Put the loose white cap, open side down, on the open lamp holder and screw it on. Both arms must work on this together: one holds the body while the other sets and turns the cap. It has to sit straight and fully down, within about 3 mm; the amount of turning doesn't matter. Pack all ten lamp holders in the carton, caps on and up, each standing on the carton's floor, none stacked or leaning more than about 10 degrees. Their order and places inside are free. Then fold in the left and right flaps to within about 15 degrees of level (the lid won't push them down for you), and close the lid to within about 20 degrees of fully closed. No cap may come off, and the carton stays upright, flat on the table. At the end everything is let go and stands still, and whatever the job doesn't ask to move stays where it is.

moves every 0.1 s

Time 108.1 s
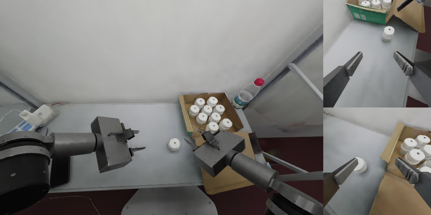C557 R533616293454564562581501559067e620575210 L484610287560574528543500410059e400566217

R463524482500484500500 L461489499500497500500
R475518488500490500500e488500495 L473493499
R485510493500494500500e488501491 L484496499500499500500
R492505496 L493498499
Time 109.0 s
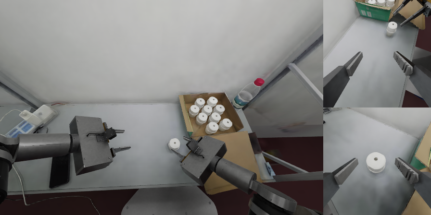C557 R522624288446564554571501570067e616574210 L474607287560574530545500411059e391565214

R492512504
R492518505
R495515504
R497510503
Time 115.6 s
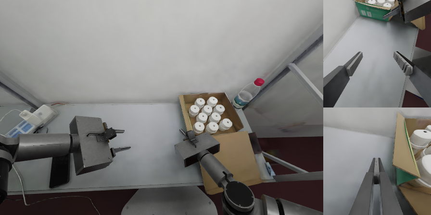C557 R528629306467554578592501538000e606570216 L474607286560574530545500411059e391565214

R520499503
R514489501
R507481500e505505488
R508479500e506505488
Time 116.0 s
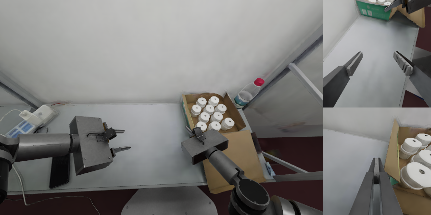C557 R533623307467553578592500539000e612572214 L474607286560574530545500411059e391565214

R511481500
R516485502
R519490502
R520497501
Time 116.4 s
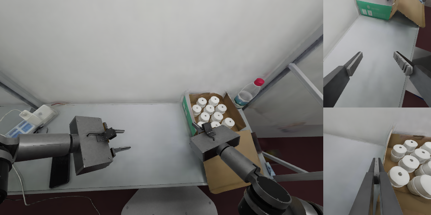C557 R540617308467553578592501538000e617574212 L474607286560574530545500411059e391565214

R519502501
R513507501e505502492
R506510500e498502492
R502510500
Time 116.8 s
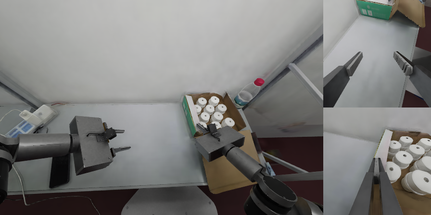C557 R545620308467554578592501539000e620575210 L474607286560574530545500411059e391565214

R501509500
R500504500
hold
R502495500
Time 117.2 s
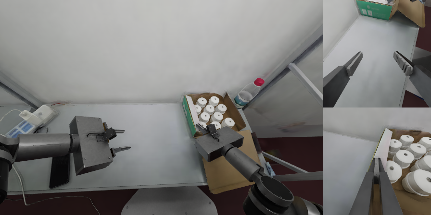C557 R545621309467553578592500539000e620575210 L474607286560574530545500411059e391565214

R503489500
R517486502499503501500
R532485504499505500500
R547492507498508499500
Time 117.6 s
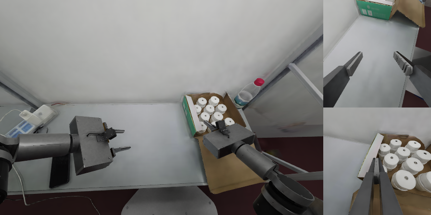C557 R555615310471554579594501533000e626575209 L474607286560574530545500411059e391565214

R557499508497511500500
R560501508496511500500
R559501508496510499500
R559500508497511499500e517499494
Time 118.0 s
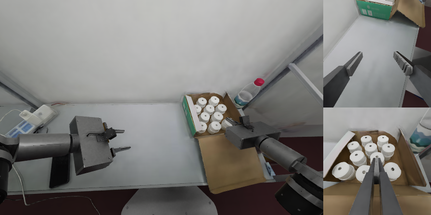C557 R581615315485559579599502517000e636574208 L474607286560574530545500411059e391565214

R559500508497511499500e515498494
R548501507497509500500
R538501506498507500500
R519508503499504500500
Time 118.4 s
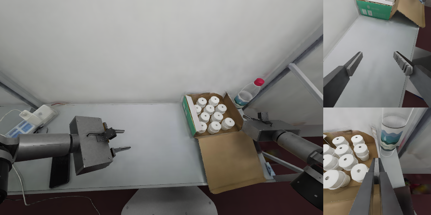C557 R599616318495562578600501505000e641574208 L474607286560574530545500411059e391565214

R501515500
R493512499
R490507499
R493506499
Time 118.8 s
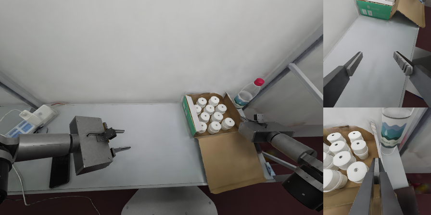C557 R598621318496562579600501504000e639574207 L474607286560574530545500411059e391565214

R496506500
R498503500
hold
R499496498
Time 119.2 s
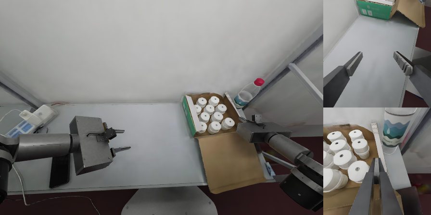C557 R597621318496562579600501504000e638574207 L474607286560574530545500411059e391565214

R497491496
R491484488501499500500
R486480481502498500500
R479491466505494500500
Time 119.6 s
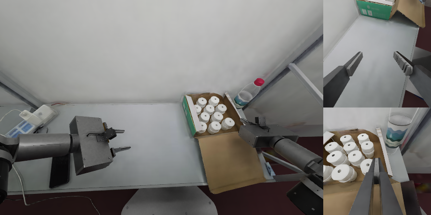C557 R594615313495561579600501505000e637575203 L474607286560574530545500411059e391565214

R472502454508490501500
R470507450508490501500
R470506450508490500500
R475505457507491500500
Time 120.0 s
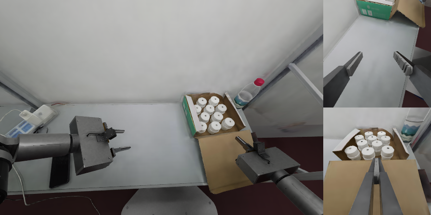C557 R580616290480549585598502521000e639575181 L474607286560574530545500411059e391565214

R479504465505492500500
R486503478504495500500e496496478
R492502487502497500500e495497485
R496500494
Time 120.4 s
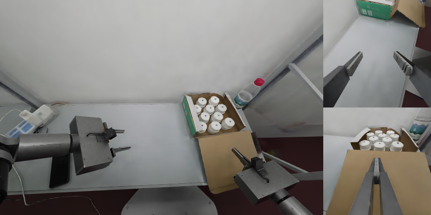C557 R575618281474545586596501528000e640574172 L474607286560574530545500411059e391565214

hold
hold
hold
R499502493501500500500
R497504487502499500500
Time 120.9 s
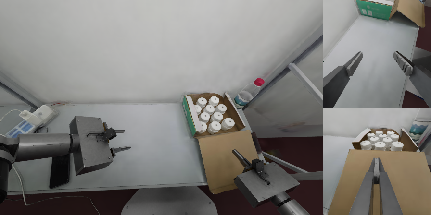C557 R575618279474543586596501528000e640573170 L474607286560574530545500411059e391565214

R494509473502496500500
R492513461503495501500
R490517450504494500500
R488518443505493499500
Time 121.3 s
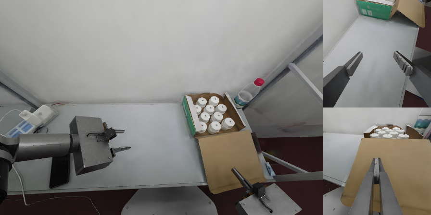C557 R572624261467539586594502535000e646570166 L474607286560574530545500411059e391565214

R487519442506493500500
R487519444506493501500
R491526463504494500500
R495534481502496500500
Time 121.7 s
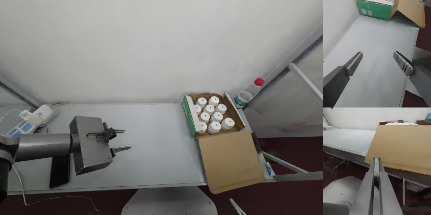C557 R568636240459533585590501543000e647571168 L474607286560574530545500411059e391565214

R498535496
R498534505e474511520
R495521514e478508517
R492509519
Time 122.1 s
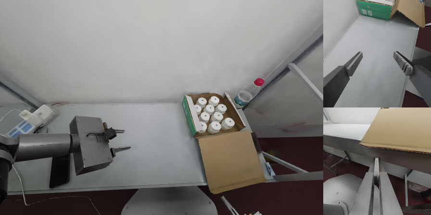C557 R567647242458533585590501544000e639574175 L474607286560574530545500411059e391565214

R491504520
R491502520
R495490509
R498479497
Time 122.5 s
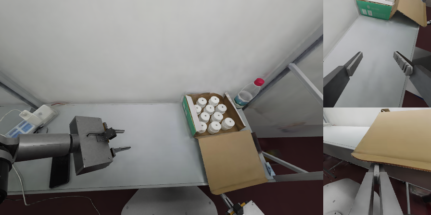C557 R563645250458531585590501544000e637575178 L474607286560574530545500411059e391565214

R501474491
R502469492
R502463494
R502458498
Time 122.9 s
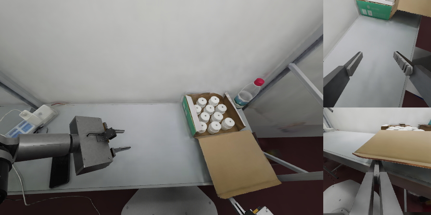C557 R563628247458532585590500544000e645571166 L474607286560574530545500411059e391565214

R503455506498501500500
R504452512498502500500
R504453518498502500500
R502455522497502500500
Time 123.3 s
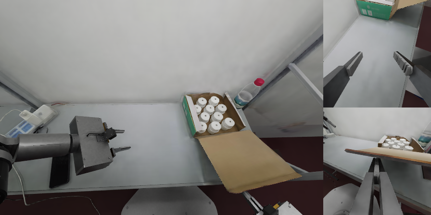C557 R565608254460534585590498543000e644566155 L474607286560574530545500411059e391565214

R501457527497502501500
R500459532498502502500e464501492
R500466539498503503500e483516523
R498472543497503502500
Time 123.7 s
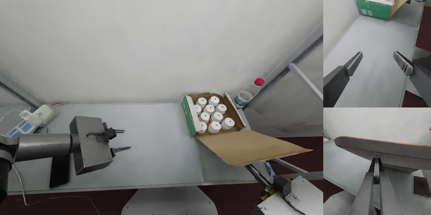C557 R565592269463537585591498540000e632568156 L474607286560574530545500411059e391565214

R497480548497502501500
R497487551
R498495553498502500500
R498501554496502499500
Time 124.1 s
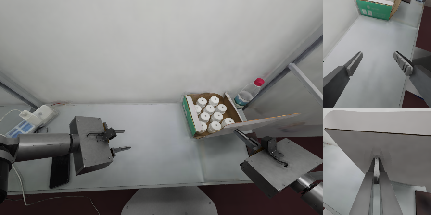C557 R563587291465541584592500538000e628576180 L474607286560574530545500411059e391565214

R499509552495502499500
R499515551494502498500
R500522548493502498500
R501526546493502498500
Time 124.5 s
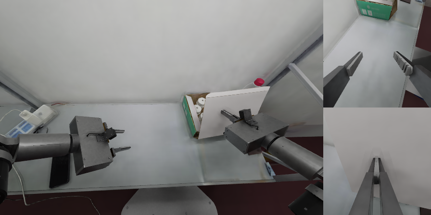C557 R562596313469550581593500536000e624576203 L474607286560574530545500411059e391565214

R501532541492502497500
R501536537492502498500e498488543
R502538529494502499500e500489534
R503538523496501498500
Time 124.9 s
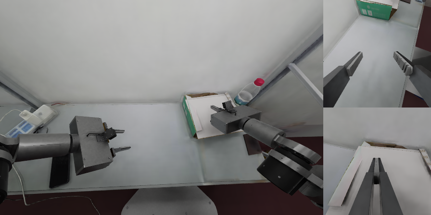C557 R562613327473560576594501533000e622572219 L474607286560574530545500411059e391565214

R502527515497501498500
R501514509
R500500501
R500489495e512499504
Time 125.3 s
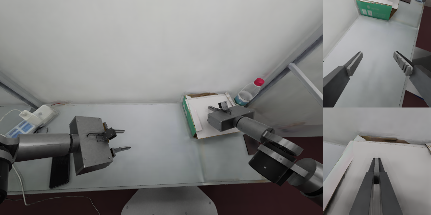C557 R562617330474561575595501532000e620570221 L474607286560574530545500411059e391565214

R500477487e517501501
R503467482
R504469469504500502540
R506473457508501503540
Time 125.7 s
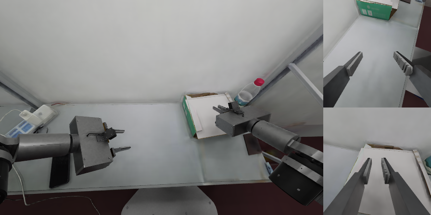C557 R563603319473557578595501532029e627573215 L474607286560574530545500411059e391565214

R507481454508501502540
R507483456508500502535
R505489469506500501521
R503495481503500501500
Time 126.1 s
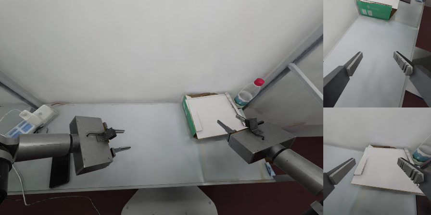C557 R566597304472548583595501531076e631577198 L474607286560574530545500411059e391565214

R501498492
Re497501495
Re496500496
hold
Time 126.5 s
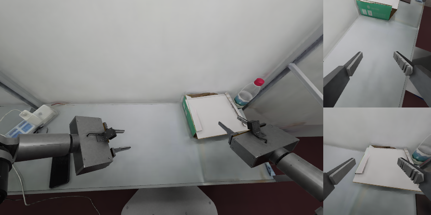C557 R566596303472547584595501532076e631577195 L474607286560574530545500411059e391565214

hold
hold
hold
hold
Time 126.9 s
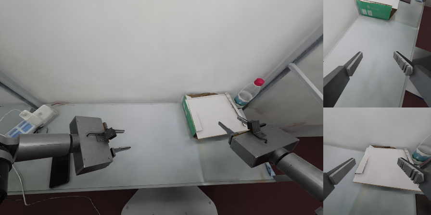C557 R566596303472547584595501532076e631577195 L474607286560574530545500411059e391565214

hold
hold
hold
hold
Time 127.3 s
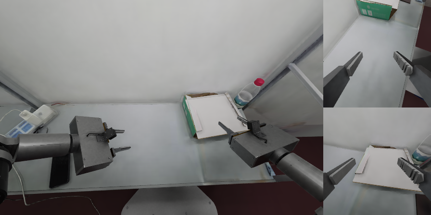C557 R566596303472547584595501532076e631577195 L474607286560574530545500411059e391565214

hold
hold
hold
hold
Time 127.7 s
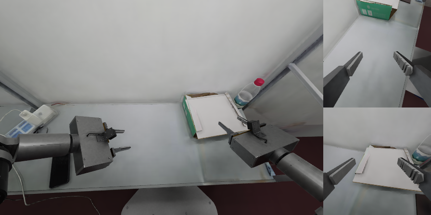C557 R566596303472547584595501532076e631577195 L474607286560574530545500411059e391565214

done
